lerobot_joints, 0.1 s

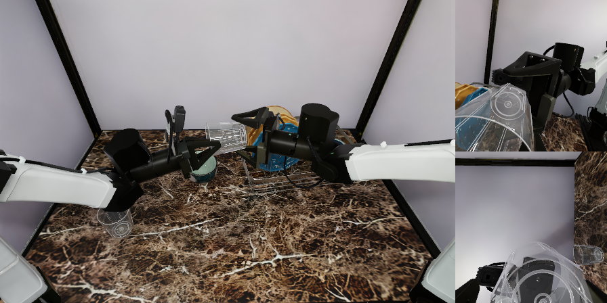R joints 43 94 59 32 -26 88, 323 -11 294, 38 92 -4, -1 -4 -100, 92. L joints -41 91 43 59 32 -18, 277 42 296, 28 -95 16, -94 -25 22, 5. Camera -179 20 667, 76 -1 -65, -1 -100 0
{"right_j1.pos": 43.3, "right_j2.pos": 94.0, "right_j3.pos": 58.9, "right_j4.pos": 32.3, "right_j5.pos": -25.9, "right_j6.pos": 88.2, "right_grip.pos": 99, "left_j1.pos": -40.6, "left_j2.pos": 90.6, "left_j3.pos": 42.6, "left_j4.pos": 59.5, "left_j5.pos": 32.0, "left_j6.pos": -18.0, "left_grip.pos": 5}

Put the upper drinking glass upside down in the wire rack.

{"right_j1.pos": 43.5, "right_j2.pos": 95.5, "right_j3.pos": 60.2, "right_j4.pos": 31.0, "right_j5.pos": -25.1, "right_j6.pos": 88.1, "right_grip.pos": 93, "left_j1.pos": -40.6, "left_j2.pos": 90.6, "left_j3.pos": 42.7, "left_j4.pos": 59.4, "left_j5.pos": 32.0, "left_j6.pos": -18.0, "left_grip.pos": 0}
